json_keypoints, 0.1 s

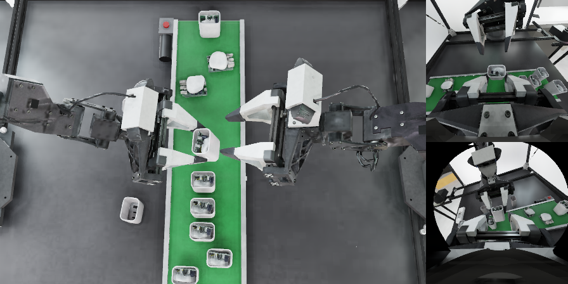R 37 -40 193, 8 92 -39, 97 -16 -18, 54. L 34 8 142, -6 -88 -47, -100 7 0, 42. Camera -155 -24 817, 28 2 -96, 0 -100 -2
{"right": {"points": [27.6, -150.2, 240.2, 1.2, -34.3, 199.9, 72.7, -46.0, 186.7]}, "left": {"points": [41.2, 113.9, 198.1, 2.9, 10.1, 142.2, 64.8, 5.9, 142.1]}}

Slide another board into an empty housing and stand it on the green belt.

{"right": {"points": [47.7, -159.7, 252.9, 29.8, -42.6, 210.3, 92.9, -69.5, 177.7]}, "left": {"points": [41.1, 114.0, 198.0, 23.8, 8.7, 142.1, 43.7, 7.4, 142.0]}}
